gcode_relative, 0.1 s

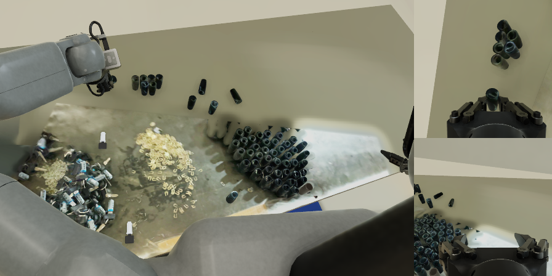R 294 -459 240, 76 30 -58, 37 -93 0, 89. L 602 266 67, 49 -17 -85, -86 -28 -44, 22. Camera 2 202 869, 44 -23 -87, -11 -97 20

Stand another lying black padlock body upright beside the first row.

T2 G91 G1 X-3.6 Y-7.2 Z0.0 A-7.6 B1.1 C5.7 S0.0
